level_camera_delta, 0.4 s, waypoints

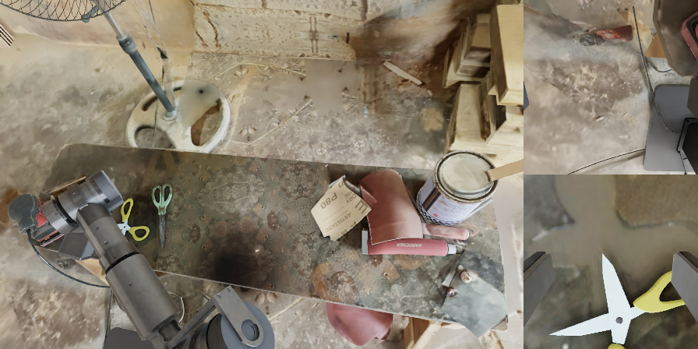R -519 680 265, -40 87 29, 32 -16 93, 60. L -852 572 300, -1 100 0, 99 1 -15, 80. Camera 727, -16 87 46, 98 18 0

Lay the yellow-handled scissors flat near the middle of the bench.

R555518489485471488499 L500500500500500500500
